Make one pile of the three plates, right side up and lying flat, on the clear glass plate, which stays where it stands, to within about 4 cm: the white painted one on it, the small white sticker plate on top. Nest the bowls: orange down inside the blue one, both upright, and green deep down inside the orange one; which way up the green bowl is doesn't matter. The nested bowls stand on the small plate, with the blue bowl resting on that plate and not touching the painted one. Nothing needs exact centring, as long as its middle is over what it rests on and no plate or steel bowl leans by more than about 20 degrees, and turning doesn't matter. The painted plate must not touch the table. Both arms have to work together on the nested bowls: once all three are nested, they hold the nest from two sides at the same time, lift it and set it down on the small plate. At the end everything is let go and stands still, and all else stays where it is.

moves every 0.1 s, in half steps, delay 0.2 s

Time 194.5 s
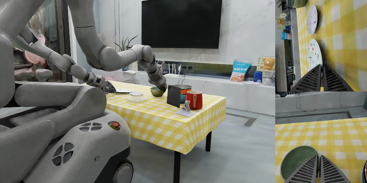C512 R546573590536564568581515443006e460511472 L465579613563550559463587466003e349484574

R500452500 L507456487500510500497
R502426502 L517452475500524498497
R502414500 L526458463500538498497
R507406495 L529472451500544500497
R512406492 L532474452502544498497
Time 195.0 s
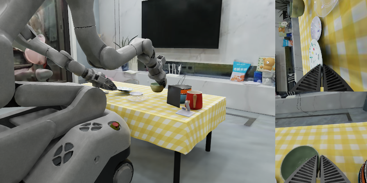C512 R546561589536565567581514443006e461511472 L468572605572551547457586472003e345477577

R531424468499498496494 L536482444502544498497
R548440445497496493494 L537488438502544498497
R564464425495496493494 L544496427500542498497
R567474422495496493494 L549502420500538500497e516512501
R570488416496496491494 L552508417500530500497e521528496
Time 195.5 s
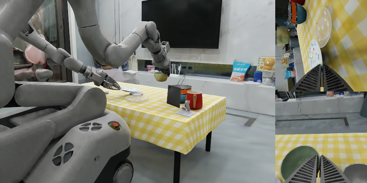C512 R554545580536565567583511445006e468510470 L477570588585550516450586491003e343470580

R567500414496494491494e559506422 L544520413498522500497
R564510417495496493494 L533520427498514500497
R565514422493496493494 L529512447500508498497
R547516440495496495494 L517506475
R539516451497498495494 L507504497
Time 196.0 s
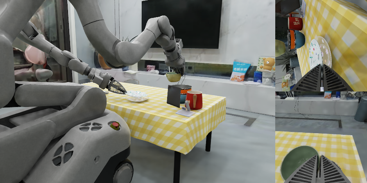C512 R570544561538564566585503448006e480511456 L487572570586550500450586500003e347474580

R518510473 L501502506
R504508489 L501500506
R498504498 L501500506
Re506498491 L501500506
L501498504
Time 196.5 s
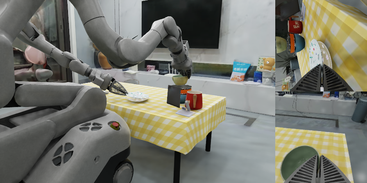C512 R575546555539565566586500449006e484511449 L488573569586550500450586500003e349475579

hold
hold
hold
hold
hold
hold
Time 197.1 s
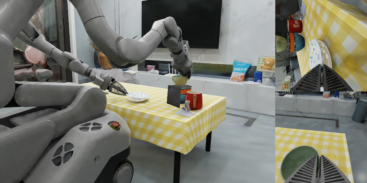C512 R575546555539565566586501449006e484511449 L488573569587550500450587500003e349475579

hold
L499508504
L500514510
L499520506
L499518496496502499497
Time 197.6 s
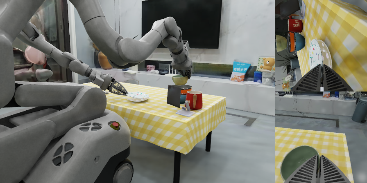C512 R575546555539565566586501449006e485511448 L488574571587550502450587500003e349476579

L498512491
L498508491
L502500492498500502514
L504496491498500502513
L497498495499500526511
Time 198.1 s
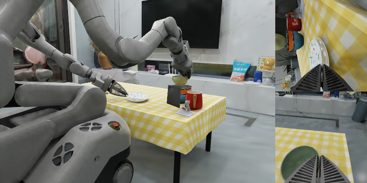C512 R575546555539565566586501449006e485511448 L488575571587549501451587500004e350476580

L489500502500500549500
Re510496492 L472482506499500533500
Re510496490 L458472506500500508500
R524492481 L485462503484480497500
R539484467 L527450499469462494500
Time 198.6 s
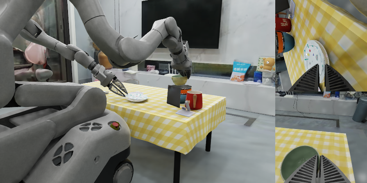C512 R575546555539565566586501449006e486510447 L484573570575566500434575500014e351472582

R554476458 L560454494461454492506
R551474461 L578462488457452491506
R533480478 L585466483455452489506e550574474
R516486493 L586468481455452489500e556582465
R504490503 L581484472453452492500
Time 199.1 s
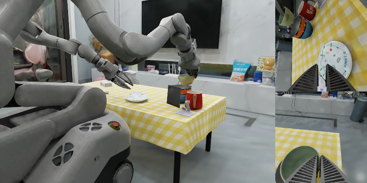C512 R584543546538565565586501449006e491508443 L499559573579560510451573452021e355478579

R504492503e513492488 L585482475453452492500
R504492503e515492487 L587480475453452490500
R507496497 L587484473453452490500
L588490469453452490506
L591490466451452490506
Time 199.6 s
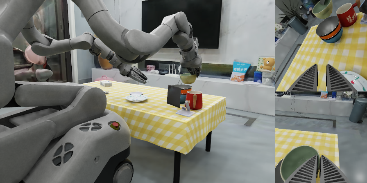C512 R585542546539565566586501449006e493506441 L520552572577559523488549413022e374496565

L592498462451452488505
L592500460451454488500
L591512455451456488500
Re509494488 L592512458453458488500
Re511494488 L580510459464468488500
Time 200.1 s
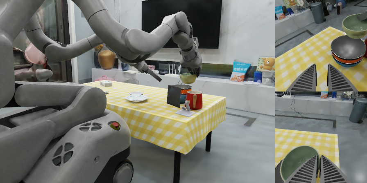C512 R584542547539565566586501449006e493506441 L540552572570563534534512407028e398505541

R505500495 L567502465473478490500
L541496480487488493500e529478496
L523488486495498495500e510490510
L508490502
L506494501
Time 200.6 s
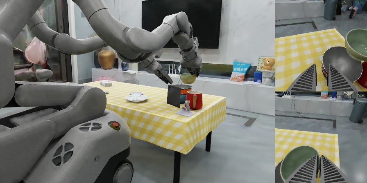C512 R584542547539565566586501449006e494506440 L551555566567566534551493414028e412500530

L506496499
L507496497
L504496499
L502498498
hold
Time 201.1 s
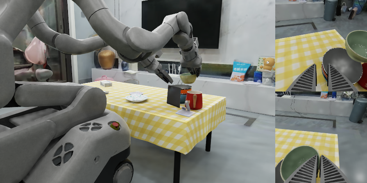C512 R585542546539565566586501449006e494505439 L551554567568565534550493414028e412500531

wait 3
L515512505500500498500
L531524510499500496500
L536530516
L538528516501500496500e524466542
L532522513e524462542
L520518531
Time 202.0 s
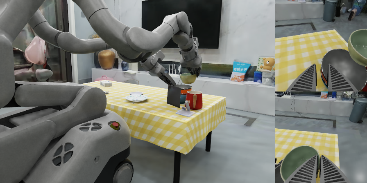C512 R584542547539565566586501449006e494505439 L558560567570564532549489414028e415496535

L512508519
L508498502
L502498498500500500471
L501500496500500500471
L500500498500500500490
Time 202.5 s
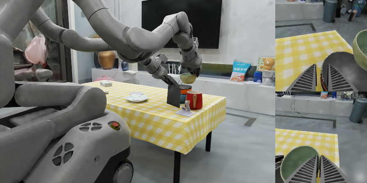C512 R584542547539565566586501449006e494505439 L561562571570563534550490414010e418491539

L500500498500500500494
L500500498500500500494
L500500498500500500495
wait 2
L487502514
L476502528
L466508534e469514532
L464510535e468510536
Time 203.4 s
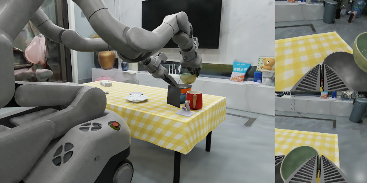C512 R584542547539565566586501449006e494505439 L560561573571562534550490414006e416492541

L461506549
L464504546
L464508535
L464508535
L467508532
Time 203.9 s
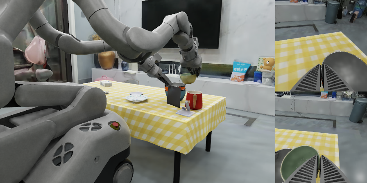C512 R584542547539565566586501449006e494505439 L552561582570562534550490414006e409496546

L472508527
L483508515
L489508504e493496513
L494508501e496496509
L493508503
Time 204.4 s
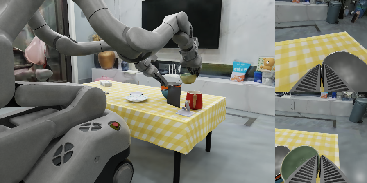C512 R584542547539565566586501449006e494505439 L548561587570562534550490414006e405497549

L494508501
L496506501
L496506501
L496506501
L503506495
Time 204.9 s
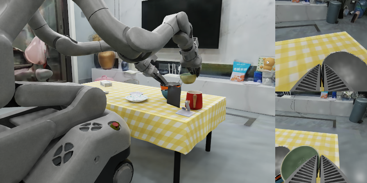C512 R584542547539565566586501449006e494505439 L548561587571562534550490414006e405497550

L510504490
L516504483
L521502480
L515500485
L507496493
L504494499500500500516
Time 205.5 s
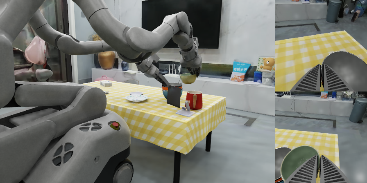C512 R584542547539565566586501449006e494505439 L551563584570564533550490414006e408495549

L504494499500500500516
L504494499500500498514
hold
hold
hold
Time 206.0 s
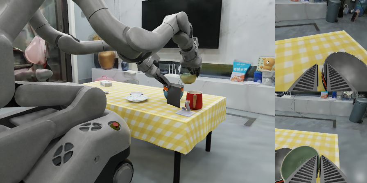C512 R584542547539565566586501449006e494505439 L551562584570563533550490414021e409495549

hold
hold
hold
L491472496
L483444492
R484502517e502498500 L451456498514518509500
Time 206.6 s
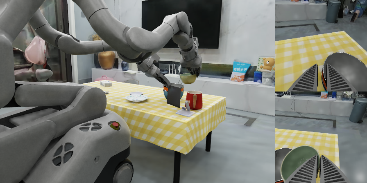C512 R584542547539565566586501449006e494506440 L551559584570562534550490414021e406496550

R468504534e496504509 L427476505531534517500
R452500555 L409506524543544521500
R441500569500498498495 L407522536547546522500
R433502576 L404526548548546522505
R440500571 L406522548548546522505
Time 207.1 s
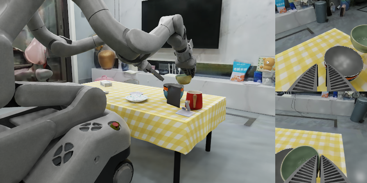C512 R575545556538565565586501449006e492507443 L536554582573563528522517404021e393495561

R451496559 L408516548549546520500
R462494547e493502525 L413510547549548518500
R483492525e505496507 L413510543549548518500
R500492508 L416508540549548518500
R508494502 L419512538547548518500
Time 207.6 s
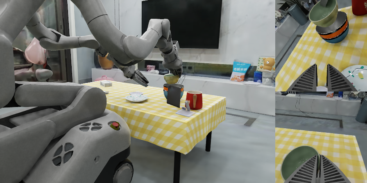C512 R564546568538565566586501449006e487510451 L514562587572566522474555420025e375481579

R502494502 L420516543547548518500
R499494504 L424520543545546518500
R501494504 L428522542543544517500
R502494502e516492491 L446518536534536513500
Re519492488 L457514532527526510500
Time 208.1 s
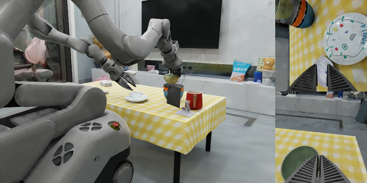C512 R565545568539565566586500449006e487509451 L494570593569569519438571466025e364467586

R509498496 L479504520515514505500
L494498511505504503500
L502494509e495504497
L501496506e495506497
L498504502
